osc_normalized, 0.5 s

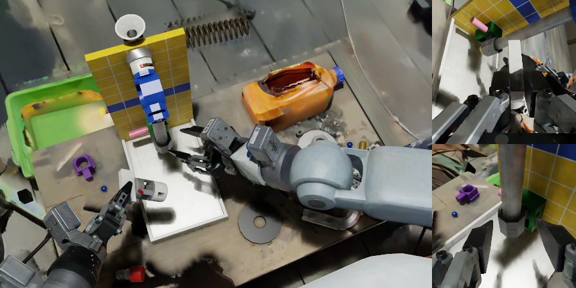R 462 -48 114, 66 57 -49, 65 -76 1, 46. L 384 69 197, 68 -58 -45, 0 -61 79, 12. Camera 100 30 984, 35 -15 -92, -39 -92 0

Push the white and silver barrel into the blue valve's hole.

[0.000, 0.000, 0.000, 0.000, 0.000, 0.000, 0.09, 0.229, 0.064, 0.179, -0.344, 0.296, 0.290, 1.00]
